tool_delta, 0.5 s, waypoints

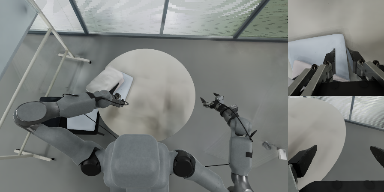R 450 1022 342, -28 58 77, 94 0 35, 100. L -168 1140 348, 15 94 31, -41 34 -85, 22. Camera 1186, 1 95 31, 100 -1 0

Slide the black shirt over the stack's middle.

L469507434502497494505
